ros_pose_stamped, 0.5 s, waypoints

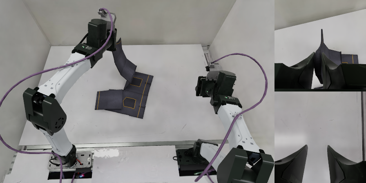R 312 -348 157, 81 2 -59, 2 -100 -1, 39. L 505 94 298, 89 -27 -38, -29 -96 0, 11. Camera -107 2 856, 50 -3 -87, -3 -100 1
right_pose: {position: {x: 0.3124, y: -0.3483, z: 0.1569}, orientation: {x: -0.891, y: -0.006, z: -0.454, w: 0.006}}
right_gripper: {position: 0.0393}
left_pose: {position: {x: 0.5053, y: 0.0935, z: 0.2981}, orientation: {x: 0.821, y: -0.120, z: 0.552, w: 0.081}}
left_gripper: {position: 0.0112}

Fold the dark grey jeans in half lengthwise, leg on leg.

right_pose: {position: {x: 0.3125, y: -0.3491, z: 0.1569}, orientation: {x: -0.891, y: -0.003, z: -0.454, w: 0.005}}
right_gripper: {position: 0.0391}
left_pose: {position: {x: 0.5217, y: 0.1446, z: 0.2589}, orientation: {x: 0.814, y: -0.003, z: 0.509, w: 0.278}}
left_gripper: {position: 0.0000}
